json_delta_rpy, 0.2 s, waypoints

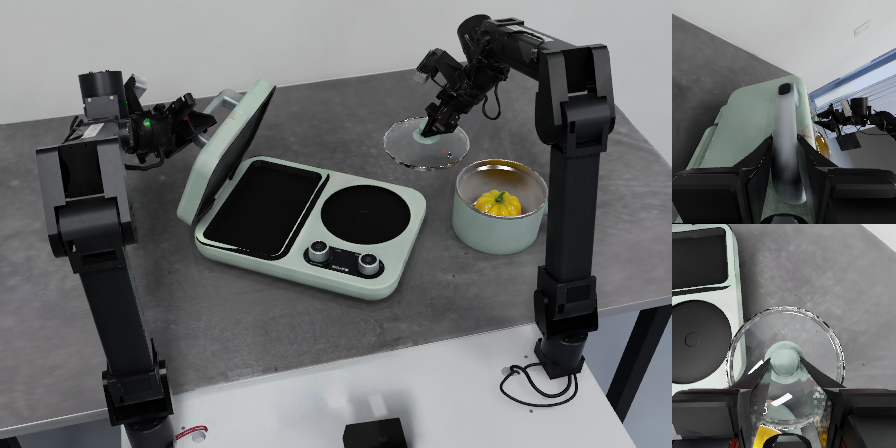R 443 -239 139, 32 40 -86, 76 -65 -2, 29. L 416 159 229, 50 -79 -35, -33 -55 77, 23. Camera -630 192 963, 71 -17 -68, -23 -97 0

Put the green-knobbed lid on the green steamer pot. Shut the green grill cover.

{"right": {"position": {"x": -18.9, "y": -6.6, "z": 20.0}, "rotation": {"roll": 0.8, "pitch": -0.9, "yaw": 0.9}, "grip": 0.00}, "left": {"position": {"x": -13.7, "y": -24.3, "z": -6.8}, "rotation": {"roll": 4.4, "pitch": -1.9, "yaw": -0.5}, "grip": 0.00}}
